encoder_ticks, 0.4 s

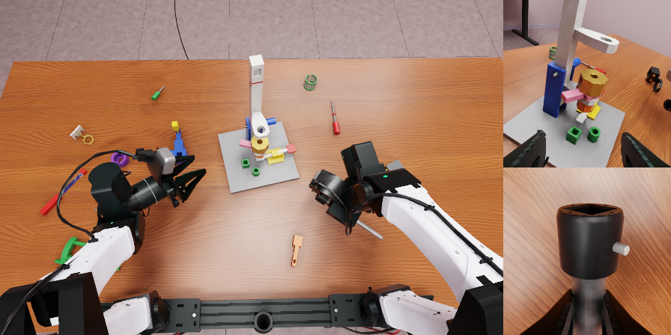R joints 12 82 46 -46 -5 -43, 240 -188 71, 12 10 -99, 82 -58 4, 17. L joints 10 82 22 38 63 7, 315 153 175, 56 -81 -16, -78 -59 22, 48. Camera 58 35 795, 37 -1 -93, -2 -100 1
2187,2984,2568,1523,1995,1557,17,2161,2976,2295,2476,2768,2124,48

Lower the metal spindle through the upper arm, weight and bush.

2300,2922,2622,1721,1946,1670,0,2041,2880,2442,2072,2852,2261,47
